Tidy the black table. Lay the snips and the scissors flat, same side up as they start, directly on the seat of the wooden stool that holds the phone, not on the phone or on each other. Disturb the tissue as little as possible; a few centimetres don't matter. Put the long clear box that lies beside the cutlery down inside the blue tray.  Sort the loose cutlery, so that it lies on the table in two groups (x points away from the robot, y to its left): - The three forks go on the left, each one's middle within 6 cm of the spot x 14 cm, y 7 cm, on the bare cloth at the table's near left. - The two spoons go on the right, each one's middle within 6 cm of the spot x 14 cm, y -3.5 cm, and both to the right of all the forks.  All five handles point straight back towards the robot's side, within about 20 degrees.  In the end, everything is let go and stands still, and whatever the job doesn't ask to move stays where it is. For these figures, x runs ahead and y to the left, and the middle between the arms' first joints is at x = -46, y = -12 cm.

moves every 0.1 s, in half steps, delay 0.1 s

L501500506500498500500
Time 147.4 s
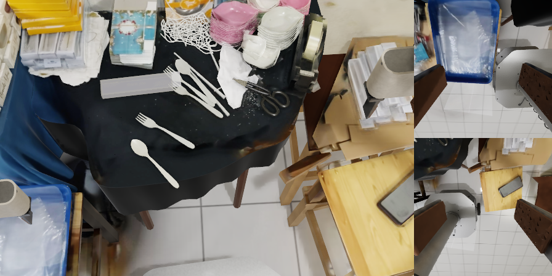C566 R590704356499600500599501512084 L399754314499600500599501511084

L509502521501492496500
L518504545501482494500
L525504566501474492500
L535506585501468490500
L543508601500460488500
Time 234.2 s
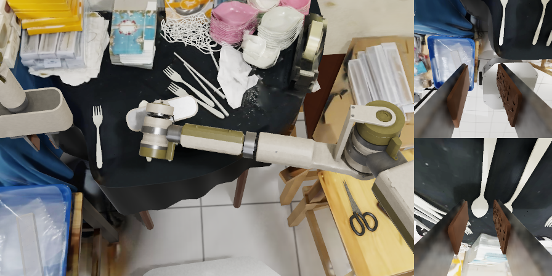C566 R477771384494591541407510465029 L422730348499600500599500513031

R498500498505414462500
R500500500503452478500
R500500500501490496500
hold
hold
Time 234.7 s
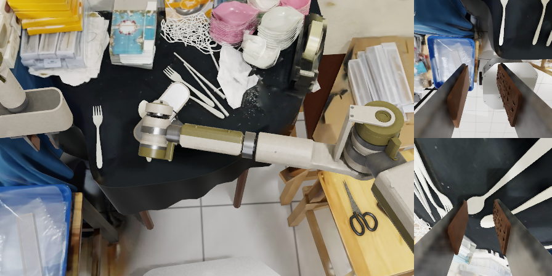C566 R477771384494591540436528428029 L422730348499600500599500513031

R509506507498498502500
R533516525489492509500
R563520545480484515500
R587512560481482524500
R591498561484486528500
R582488551488490527500
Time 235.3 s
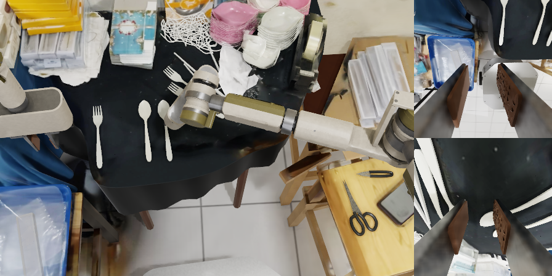C566 R489774393477594526444509417029 L422730348499600500599500513031

R554486536496496518500
R526494516499500506500
R506500503
hold
hold
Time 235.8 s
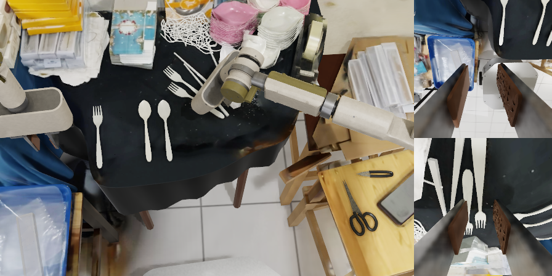C566 R499773399466592522447500415029 L422730348499600500599500513031

hold
R494498503500500500483
R489498509500500502483
R487498508500500500494
R489498509
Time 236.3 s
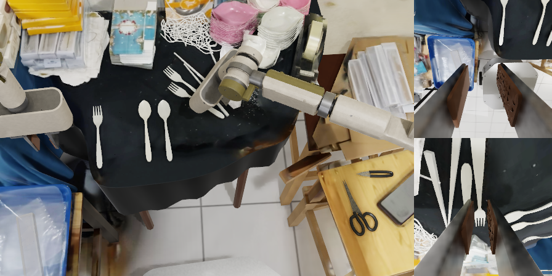C566 R497772400466591522447500415014 L422730348499600500599500513031

R489498507
R491498507
R491498507
R494498503
R498502502
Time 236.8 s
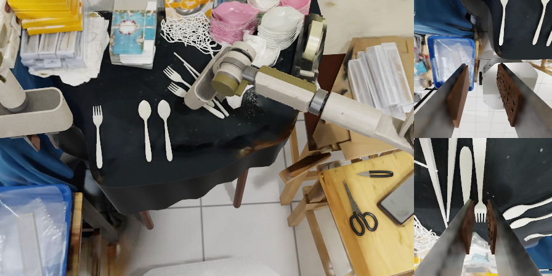C566 R495772402466591522447500415014 L422730348499600500599500513031

R498506502
R498508502
R498508502
R498506502
R498504500
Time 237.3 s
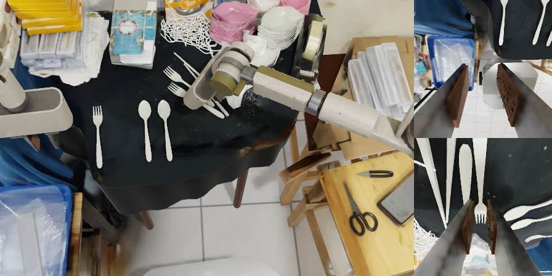C566 R494773402466592522447500415014 L422730348499600500599500513031

R498504500
R498504502
R498504502
R500504502
R500506502
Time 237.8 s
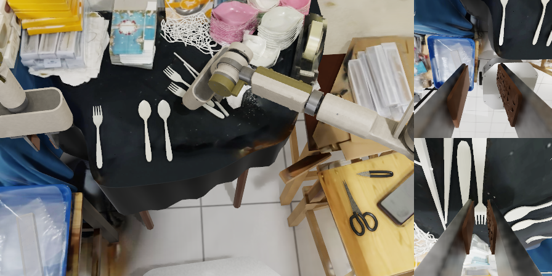C566 R494774402466592522447500415014 L422730348499600500599500513031

R498506502
R498504500
R498504500
R498506502
R500504500
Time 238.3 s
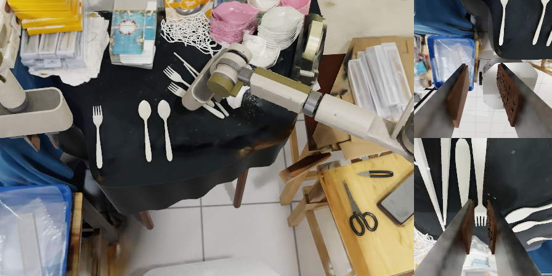C566 R493775403466592522447500415014 L422730348499600500599500513031

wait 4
R498502502
R498506502
R498506502
R498506502
R498506502
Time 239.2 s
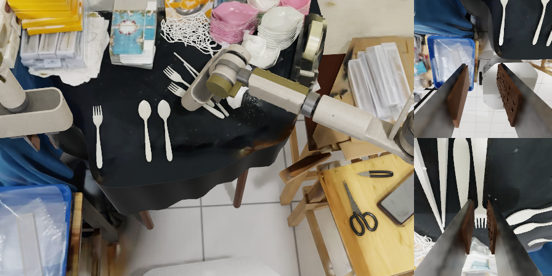C566 R493777403466592522447500415014 L422730348499600500599500513031

R498504502
R498504502
R498504500
R498504500
R500504502
